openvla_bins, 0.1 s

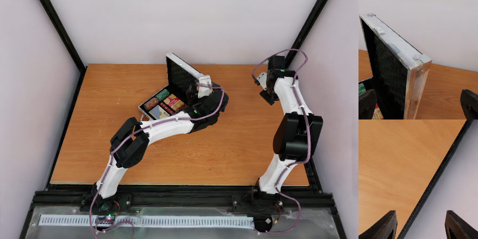R 422 -105 986, 39 16 91, 71 -68 -19, 46. L 94 -138 931, -8 -72 69, 98 -18 -7, 83. Camera 952, -1 -52 -85

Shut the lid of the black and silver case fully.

128 128 128 128 128 128 133 128 128 128 128 128 128 240
